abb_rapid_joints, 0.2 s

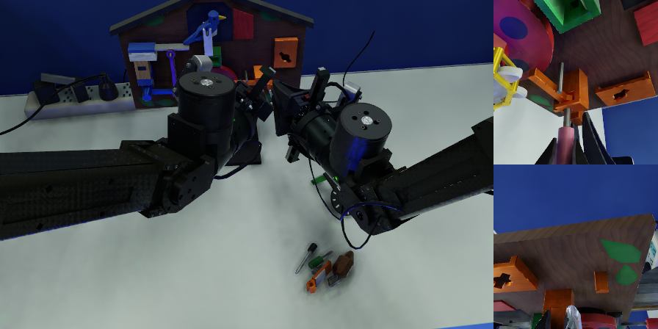R joints 24 116 56 67 -2 99, 502 -73 192, 89 44 9, 1 19 -98, 9. L joints -40 111 76 24 -11 -64, 473 -41 198, 85 -46 -25, -2 -50 87, 10. Camera -43 22 618, 68 -6 -73, -9 -100 0
T_ROB_R: MoveAbsJ [24.1,115.9,56.2,67.3,-1.6,99.4], vmax, fine, tool0;
T_ROB_R: g_MoveTo 9.0;
T_ROB_L: MoveAbsJ [-39.6,111.0,75.7,23.8,-11.4,-63.6], vmax, fine, tool0;
T_ROB_L: g_MoveTo 10.5;

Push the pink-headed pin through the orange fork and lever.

T_ROB_R: MoveAbsJ [24.2,116.0,56.0,67.3,-2.1,99.3], vmax, fine, tool0;
T_ROB_R: g_MoveTo 0.0;
T_ROB_L: MoveAbsJ [-39.3,111.2,76.2,23.5,-11.0,-63.5], vmax, fine, tool0;
T_ROB_L: g_MoveTo 5.8;
